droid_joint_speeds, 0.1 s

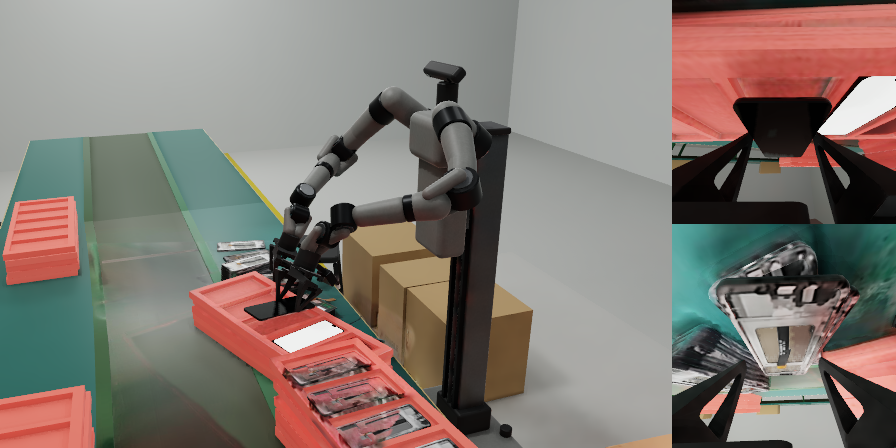R joints -33 39 -56 -102 -80 -23 -63, 478 -99 54, 41 -7 -91, 16 99 -1, 88. L joints -39 55 -48 -102 -73 -24 -56, 533 242 132, 49 17 -86, -33 94 0, 76. Camera 929 1630 860, -33 -88 -34, -94 35 0

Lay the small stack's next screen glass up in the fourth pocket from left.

[0.03, -0.05, -0.02, 0.08, -0.09, 0.03, 0.06, 0.00, 0.01, -0.02, 0.00, 0.04, -0.02, 0.00, 0.01, 0.33]
